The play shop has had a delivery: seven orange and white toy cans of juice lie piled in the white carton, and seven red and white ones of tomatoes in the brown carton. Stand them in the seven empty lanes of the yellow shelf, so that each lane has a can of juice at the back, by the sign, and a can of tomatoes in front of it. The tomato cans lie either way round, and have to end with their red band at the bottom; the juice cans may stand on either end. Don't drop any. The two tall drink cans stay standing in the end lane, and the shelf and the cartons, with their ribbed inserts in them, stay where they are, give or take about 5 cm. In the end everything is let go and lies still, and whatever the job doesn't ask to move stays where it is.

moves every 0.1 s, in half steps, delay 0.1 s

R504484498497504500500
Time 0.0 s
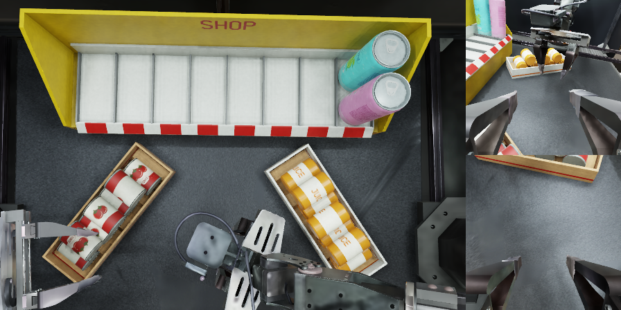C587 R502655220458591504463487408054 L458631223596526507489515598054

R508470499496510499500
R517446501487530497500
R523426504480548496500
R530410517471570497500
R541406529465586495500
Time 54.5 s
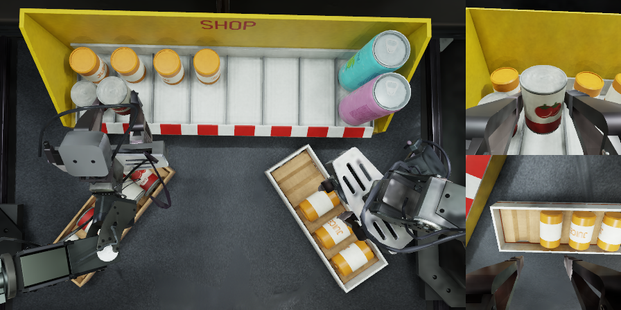C587 R547651239484598492445498584049 L463635284500529596400502500040

R501580490495500496500 L506528502507506498490
R505570491495500493500 L506536499504502495490
R504544493497498495500 L503536500
R501524493 L503534500504502495490
R499514494 L503522500
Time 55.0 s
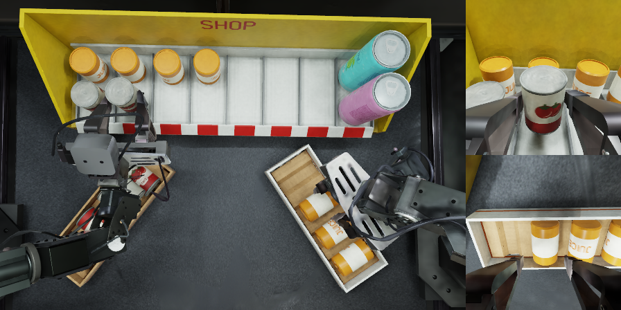C587 R548661238486599490447501585049 L463644284502527596400504501040

R499512494 L503512500
R499512494
R498512496 L503494500
R498508496 L501492498
R500506497 L501492498
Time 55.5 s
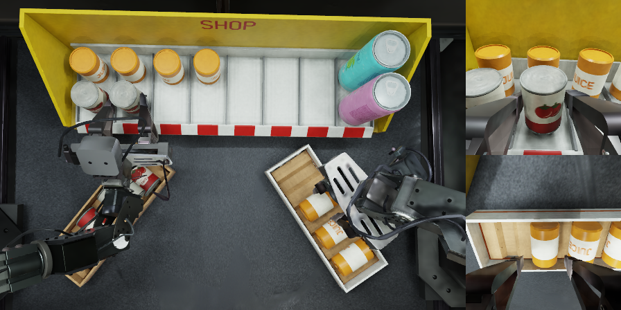C587 R548663238487599490446501584049 L463646284503527596400504502040

R500502497 L503492500
L503492500
L501492498
L500492500
L500494500
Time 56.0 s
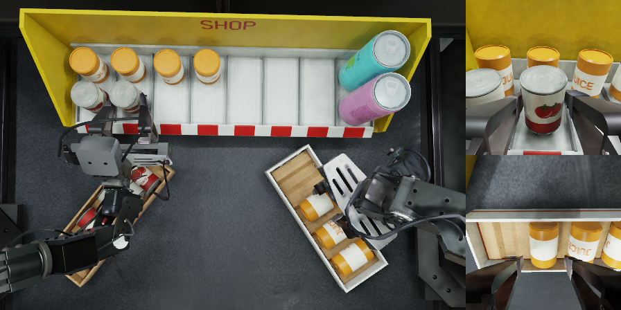C587 R548663237487599489446502584049 L463646284503526597400504502040

L500494500
L500496500
L500494500
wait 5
R499514502 L500508500499500504490
R496528502500502503500 L500512500
R497540503 L500518500499500507490
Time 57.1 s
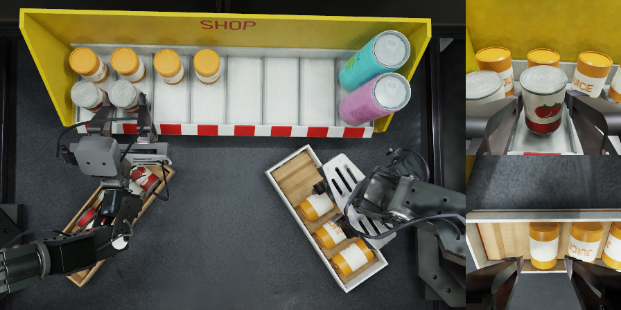C587 R547665237486599489446501584049 L463646284503526597400505502040

R499546502 L498524499498500509490
R503542500 L498524499499500507490
R504532501498500499500 L500520500499500507490
R504522501 L500514500499500504514
R503514503 L500508500499500504509
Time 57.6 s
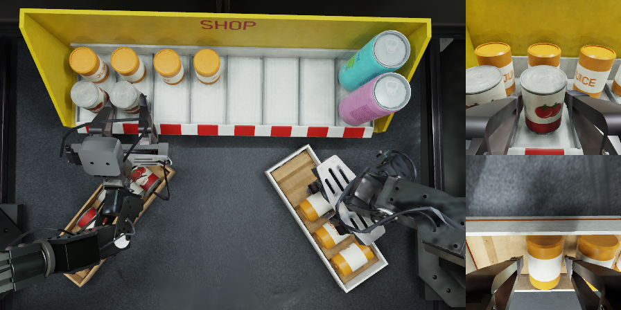C587 R547673237486598489445502584049 L463648284502526596400502502043

R503508503501502498480 L501506498499500504505
R503504503501502498480 L504504495
R504500501500500497488 L505494478500502503500
R507500501498502499488 L509486461
R502478504500502500488 L510476438502504504500
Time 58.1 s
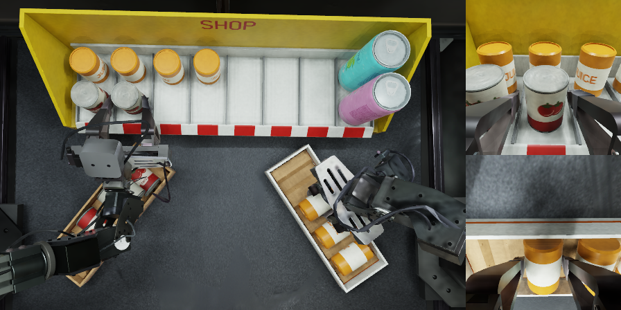C587 R547674237486598489445502584041 L463647282502526596400500502049

R498458506 L503472427501504506500
R498424506501500498490 L501470428495500519500
R498402506503498500490 L498470433492496532500
R498378514509486486490 L497484451481494554500
R496364523515474473490 L495494462474496569500
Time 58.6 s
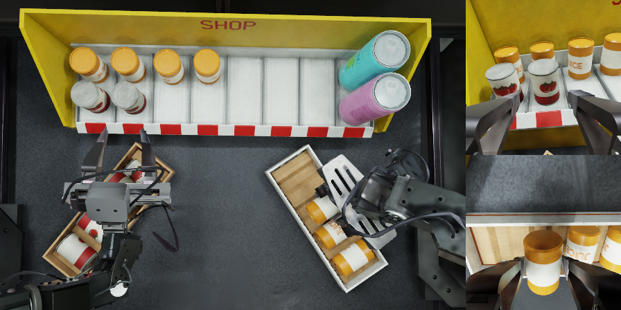C587 R549660237492599489443505582041 L463641267496531595403477503049

R488346552531458453490 L492504472460500579500
R479336579546448439490 L491504477449504583500
R469360599562450435490 L492504475442512579500
R463382607575454438490 L495504475437518575500
R462442614587458445490 L499506470432528566500
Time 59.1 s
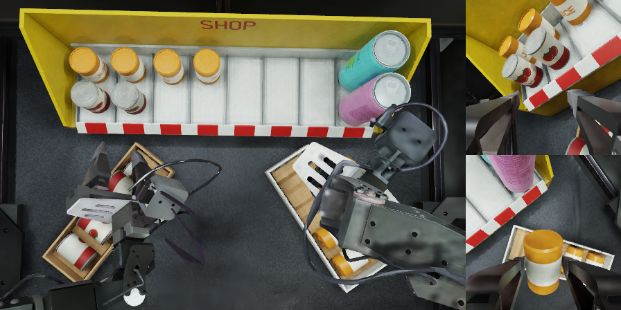C587 R545632254534590527420512559041 L460643261474554580441425531049

R465490617595462452490 L500506469429534560500
R467518618601464460490 L503504469425546552500
R474530616606466466490 L508504468422552544500
R485518602587472477490 L510504469422560534500
R495506587569478482490 L510504469423566527500
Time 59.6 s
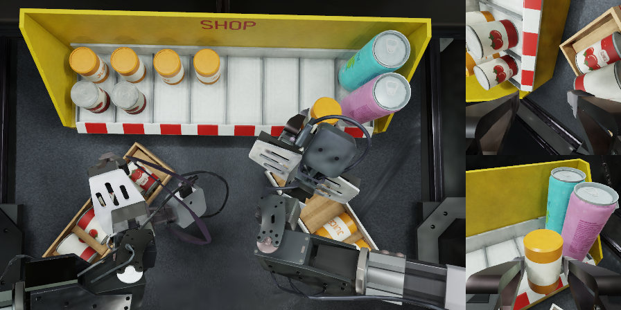C587 R539636278540535585409503541041 L458645253467579551501446584049

R510506576539488491490 L506504468425572518500
R518514569517496496490 L501506467429572514500
R518512554507500498490 L503506469441564503500
R512508536 L503508471450556497500
R506500518 L505508478467538493500
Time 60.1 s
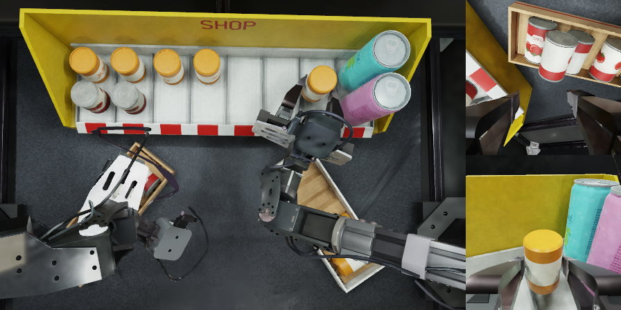C587 R541641290537519591407503537041 L457646247476595522555495584049

R502492510 L508510484480522493500
R503488505 L508530491490508497500
R503488505 L507550495
R503488505 L506550499
R503488505 L503546500497498503500
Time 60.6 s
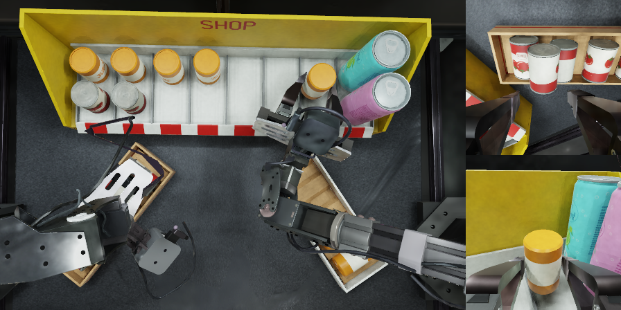C587 R541641291536519591407503536041 L457652245480597516563500578049

R503488505 L502530501
R502490504 L502520501
R502490501 L504512501
R502492501 L503512500
R500494500 L503510500
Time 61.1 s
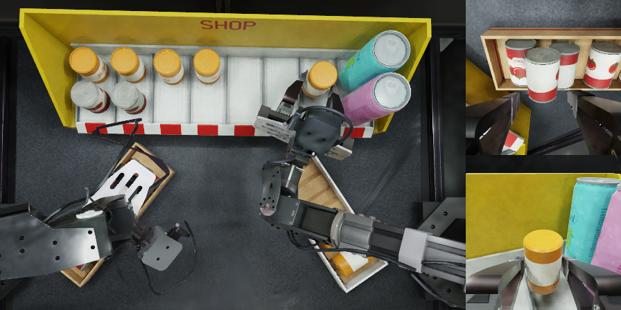C587 R541641291536518591407502537041 L457655245479597516563501578049

R500496500 L503508500
L503504500
hold
hold
hold
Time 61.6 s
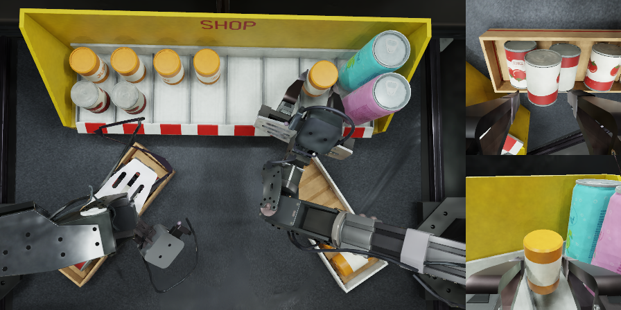C587 R541640291536518591407501537041 L457656245479597515562502578049

hold
R509498518 L505512504501500498500
R517498533 L505524507503500497500
R516500537 L502536504
R511502530498498499490 L496544502
R503502515 L496538499
R499502504 L494530498
